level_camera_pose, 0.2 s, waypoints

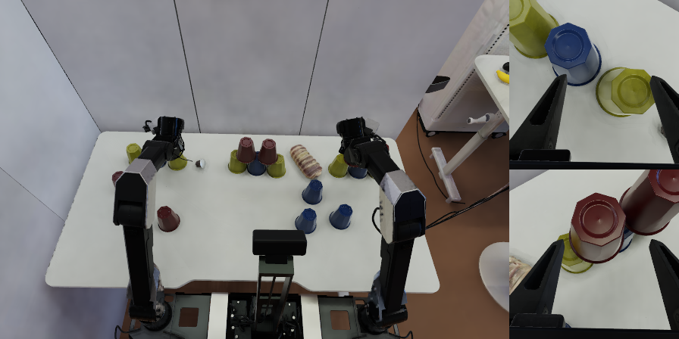R 360 799 605, 40 70 60, 85 -3 -53, 72. L -293 858 649, -33 73 60, 87 0 49, 72. Camera 962, 2 83 55, 100 -2 0
R590700401540570560585497447072 L427714412467573560587500549072

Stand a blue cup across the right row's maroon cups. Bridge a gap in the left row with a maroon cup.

R587700391533569565590499456072 L420715407467573561588500547072
